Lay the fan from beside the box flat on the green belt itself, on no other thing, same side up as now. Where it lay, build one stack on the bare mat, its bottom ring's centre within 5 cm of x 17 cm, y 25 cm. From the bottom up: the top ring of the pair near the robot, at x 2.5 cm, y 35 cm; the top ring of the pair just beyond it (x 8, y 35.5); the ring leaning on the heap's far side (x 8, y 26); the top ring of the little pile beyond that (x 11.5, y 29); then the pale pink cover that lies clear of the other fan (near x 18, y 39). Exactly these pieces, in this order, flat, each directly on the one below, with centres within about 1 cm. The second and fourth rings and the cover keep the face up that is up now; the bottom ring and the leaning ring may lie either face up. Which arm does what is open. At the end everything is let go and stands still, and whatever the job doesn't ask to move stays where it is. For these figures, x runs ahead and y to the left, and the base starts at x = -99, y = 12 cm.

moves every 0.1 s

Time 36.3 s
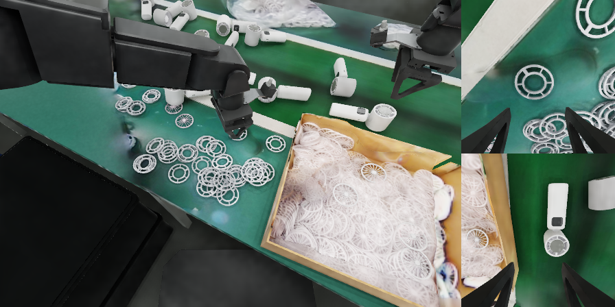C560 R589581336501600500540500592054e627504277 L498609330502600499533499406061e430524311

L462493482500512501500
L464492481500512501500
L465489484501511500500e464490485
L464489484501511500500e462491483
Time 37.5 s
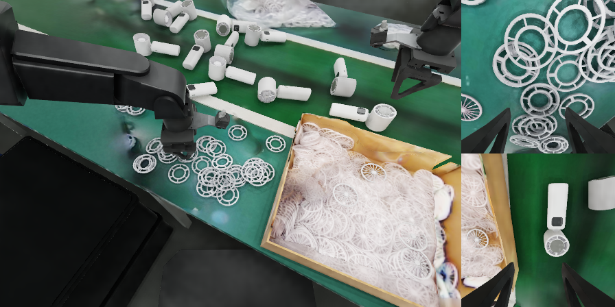C560 R589581336501600500540500592054e627504277 L472610318500600500504500400061e407521302

L498503499
L496505498
L497505499
L496507500
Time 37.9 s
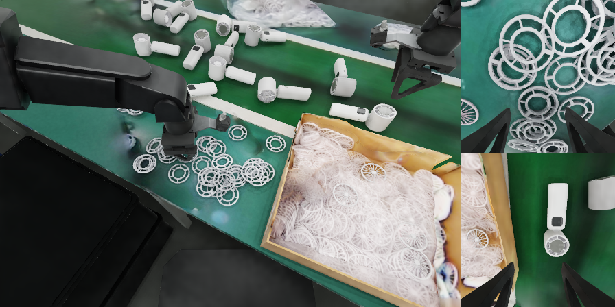C560 R589581336501600500540500592054e627504277 L472612317501600500503500400061e407523301

L496506500
L497503501
L497501501
L498500501
L497500500
L497500500
L498500500
L498500500
L498500500
L498500500
L498500500
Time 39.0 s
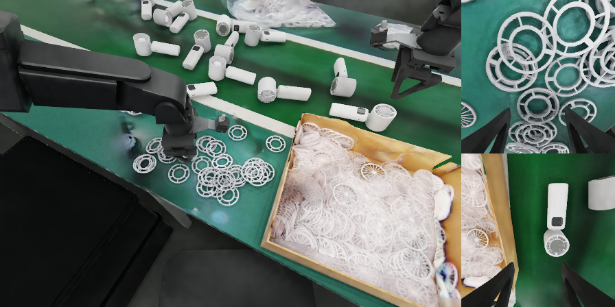C560 R589581336501600500540500592054e627504277 L472613317501600499504499400061e407524301

hold
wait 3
L500503500
L500506500
L500509500501500500500
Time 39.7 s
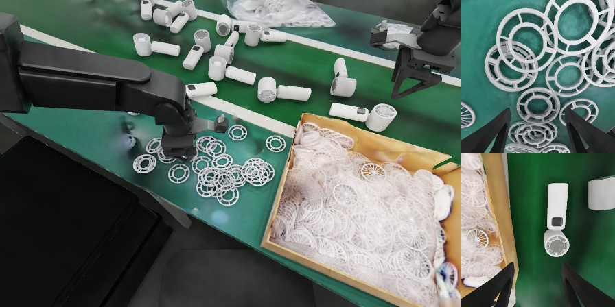C560 R589581336501600500540500592054e627504277 L472614317501600500504500400061e407524301

L501510500
L502508499501500500500
L502505500
L503502499
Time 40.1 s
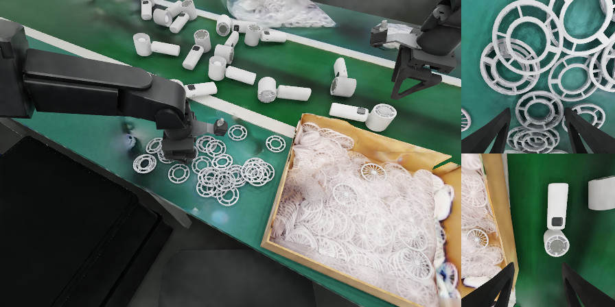C560 R589581336501600500540500592054e627504277 L471616317500600501505501400061e407526301

L503501499
L504501499
L503501499
L503501499
L502500499
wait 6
L503500500
L504500500
L503500500500500500482
L502500500500500500482
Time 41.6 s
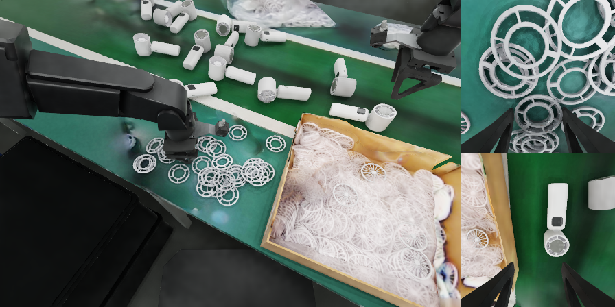C560 R589581336501600500540500592054e627504277 L472617317501600501505501400052e408526301

L501500500500500500490
L501499500500500500495
L501500500500500500495
L501500500500500500495
L501493500500500500505
L501485500
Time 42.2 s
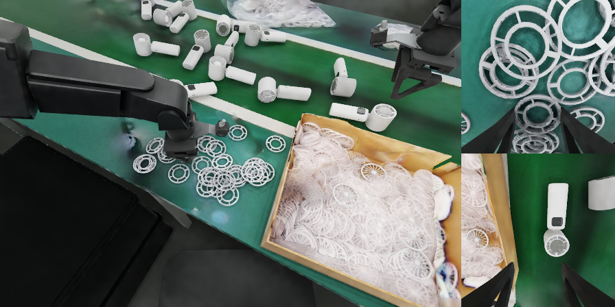C560 R589581336501600500540500592054e627504277 L472616317500600501505501400049e408525302

L507478504500508498500
L514470510500516497500
L523475521502517497500
L531487527502517496500e526494514
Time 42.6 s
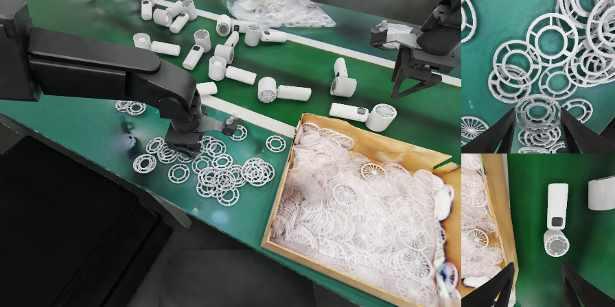C560 R589581336501600500540500592054e627504277 L478610317503600497481498402049e412522304

L530496528502516497500e530501515
L528498529502514497500
L526501524500516499500
L528500525501516498500
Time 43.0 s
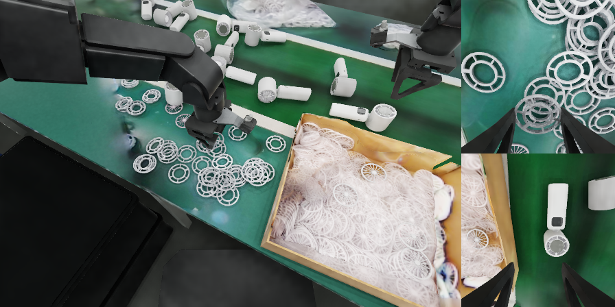C560 R589581336501600500540500592054e627504277 L491610324506600495455498411049e425522310

L527498527502513498500
L522497523501510498500
L517497521501508499500
L513500516501505499500
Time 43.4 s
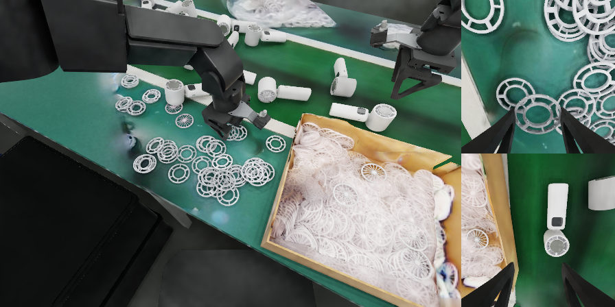C560 R589581336501600500540500592054e627504277 L499611329508600494440500420049e436523313

L509504514
L507505509500500500500
L505506507500501500500
L505504507e505508500
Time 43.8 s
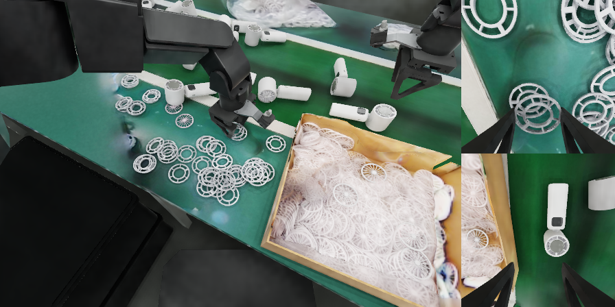C560 R589581336501600500540500592054e627504277 L503613332508600494438500422049e441524314

L504503506500500499500
L505504506500501499500
L505503507
L504501505
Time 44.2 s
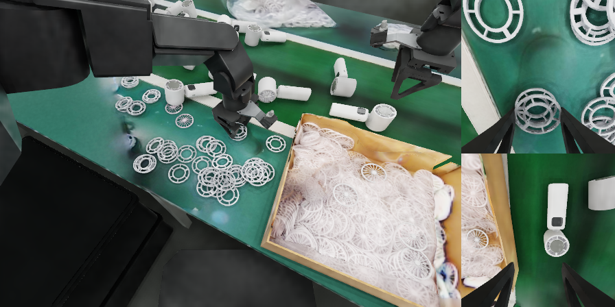C560 R589581336501600500540500592054e627504277 L504614333508599494436501423049e443526314

L500500504
L498500504
L498499504
L499499503
L499499503
L499499503
L499500502
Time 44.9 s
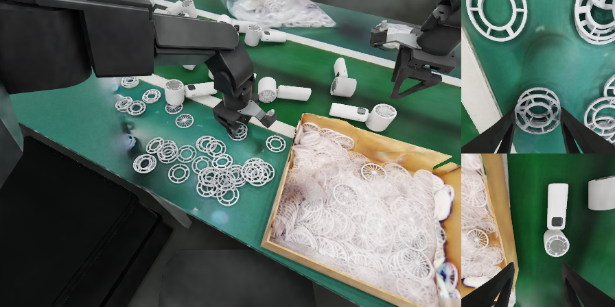C560 R589581336501600500540500592054e627504277 L504614334508599494437501423049e443527314

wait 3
L500502499
L501504498
L500504498
L500504499
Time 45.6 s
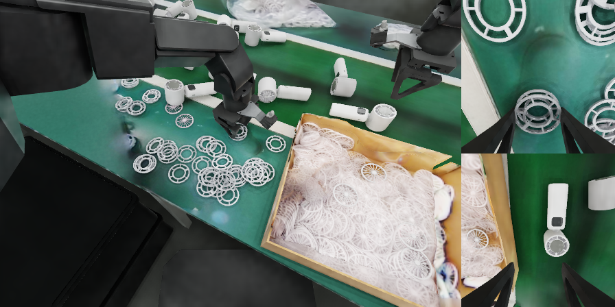C560 R589581336501600500540500592054e627504277 L504615333508599494437501423049e443527314

L500502500500500500514
L501501500500500500514
L501500499500500500510
hold
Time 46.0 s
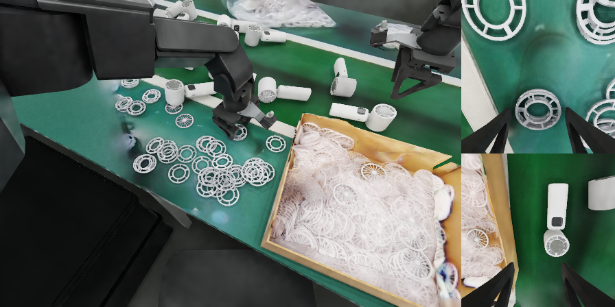C560 R589581336501600500540500592054e627504277 L504616334508600494437501422061e443528314

hold
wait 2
L501493499
L501487499
L497485493501508499500
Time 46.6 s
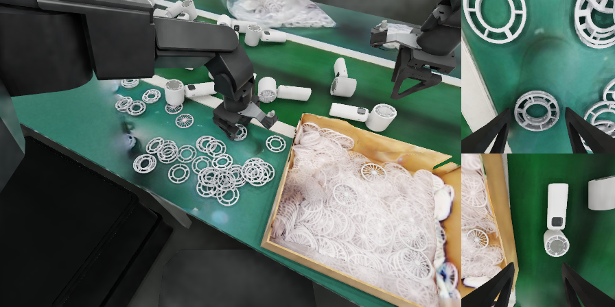C560 R589581336501600500540500592054e627504277 L505615332508599493436500423061e443527314

L493484487503516498500
L491484482503519498500
L487485483503519498500
L489485483503518498500
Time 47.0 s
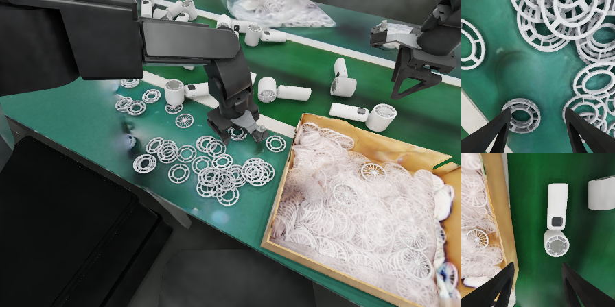C560 R589581336501600500540500592054e627504277 L502612325508599494419503442061e438526313

L490484481503518497500
L489485482503519497500
L489484481502518497500
L489485481503518498500
